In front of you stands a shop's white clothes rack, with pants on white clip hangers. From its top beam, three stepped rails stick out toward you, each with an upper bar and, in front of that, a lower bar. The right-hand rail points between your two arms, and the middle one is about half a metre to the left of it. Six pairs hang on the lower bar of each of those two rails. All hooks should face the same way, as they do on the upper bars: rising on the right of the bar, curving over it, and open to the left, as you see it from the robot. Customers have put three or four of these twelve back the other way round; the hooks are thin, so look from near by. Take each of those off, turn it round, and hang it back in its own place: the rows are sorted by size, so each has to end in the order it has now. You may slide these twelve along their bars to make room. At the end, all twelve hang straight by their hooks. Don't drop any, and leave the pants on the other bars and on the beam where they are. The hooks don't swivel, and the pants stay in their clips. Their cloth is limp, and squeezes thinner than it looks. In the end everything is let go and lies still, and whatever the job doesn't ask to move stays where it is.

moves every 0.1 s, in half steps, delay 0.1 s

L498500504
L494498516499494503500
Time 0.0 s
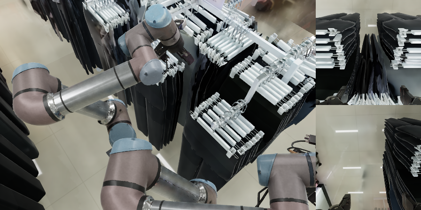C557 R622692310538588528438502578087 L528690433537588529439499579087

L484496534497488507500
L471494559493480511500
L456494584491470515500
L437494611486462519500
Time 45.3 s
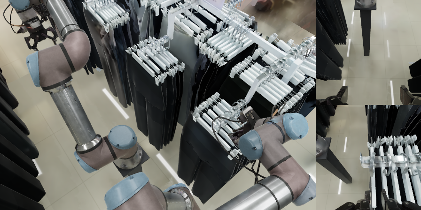C557 R575722358472589535578500562022 L358727478526591467422500437087

hold
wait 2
R505492504497516499508
R510480508497532499508
R513468513496548498508
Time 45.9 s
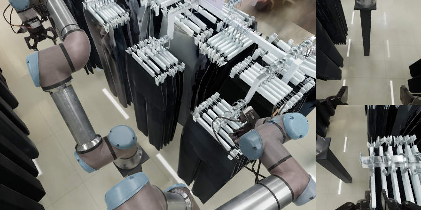C557 R576722358473589536579500561022 L358727478526591467422500437087

R514462515496558498508
R513460518496564498500
R513462518497568499500
R511466521497568499500
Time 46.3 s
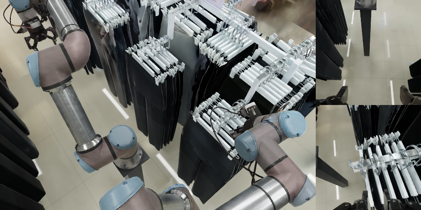C557 R578718359482590539591500542030 L358727478526591467422500437087

R509470522500570500500
R504476528500568500500
R499478532500568500500
R493482538500566500500
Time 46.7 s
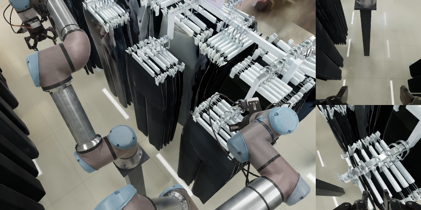C557 R579714362494591541599500514030 L358727478526591467422500437087

R488484541502564499500
R487486536502554499500
R484490538502552499500
R482492540500552500500
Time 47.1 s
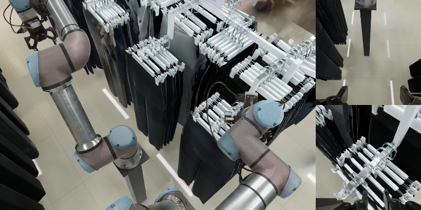C557 R578712367505591542599500488030 L358727478526591467422500437087

R484494534500544500500
R482496535500548500500
R482494535502552499500
R479496537502560499500
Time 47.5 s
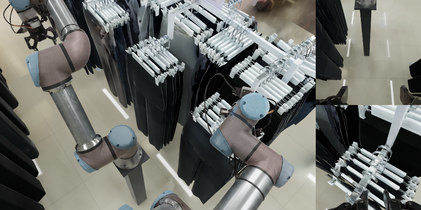C557 R576711371513591539595500468030 L358727478526591467422500437087

R477496538502564499500
R475498539502568499500
R472498539502568499500
R471498540502570499500
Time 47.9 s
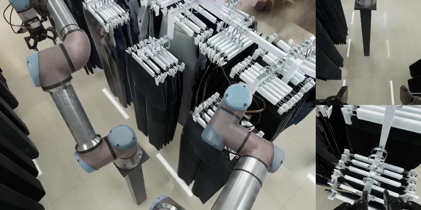C557 R574711375523591535584499445030 L358727478526591467422500437087

R471498540502570499500
R471498540502570499500
R470500538500570500500
R471500537500570500500
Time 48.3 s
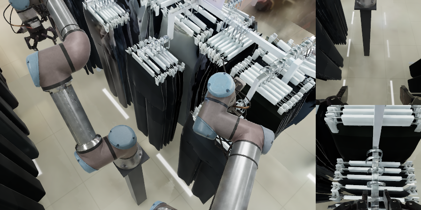C557 R571711380533591527564500423030 L358727478526591467422500437087

R473502536500568500500
R475504535500568500500
R476504537500568500500
R477508538500568500500
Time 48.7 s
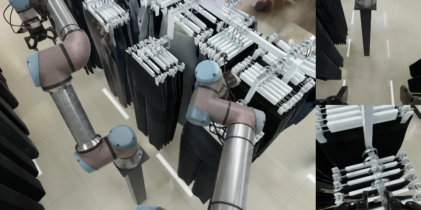C557 R568711384539591516539500408030 L358727478526591467422500437087

R477512538500570500500
R482510531500554500500
R483514530500554500500
R483516530501554502500
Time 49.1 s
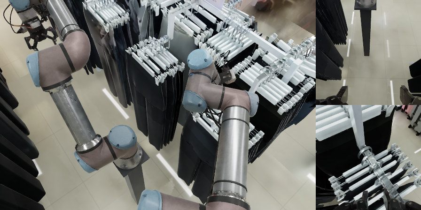C557 R565712388541591505513499401030 L358727478526591467422500437087

R486514523501542502500
R487518525501548502500
R487520527501552502500
R489524528500558500500
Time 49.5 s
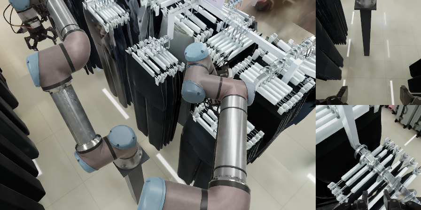C557 R564714391541591497493500400030 L358727478526591467422500437087

R489528528500562500500
R493532526500566500500
R495536522499566498500
R498540520499566498500
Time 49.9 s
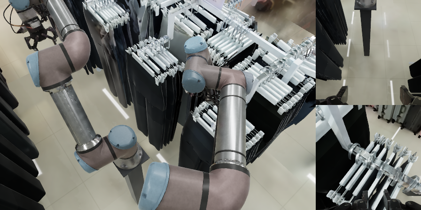C557 R563717395539591487468500405030 L358727478526591467422500437087

R499544517499564498500
R500538514499552498500
R501538513499548498500
R502540511499544498500
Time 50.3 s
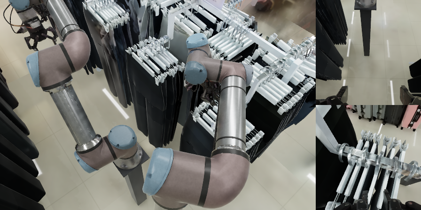C557 R563722397535591477445500416030 L358727478526591467422500437087

R502542511499542498500
R503536508499534498500
R503538505500528500500
R504536502500522500500
